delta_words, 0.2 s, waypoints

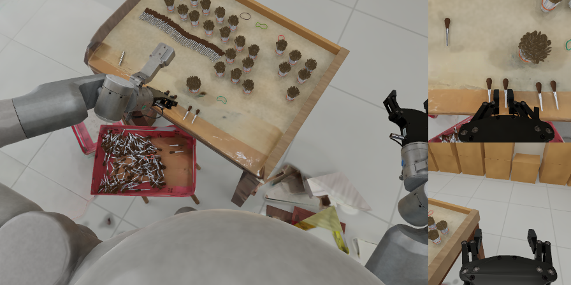R 438 593 297, 26 27 93, 96 -1 -27, 69. L -133 759 393, 29 84 45, 85 -1 -52, 12. Camera 791, 0 95 32, 100 0 0

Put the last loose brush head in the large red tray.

L left 14 up 14 away 31 tipnear 1 ccw 1 tipleft 1
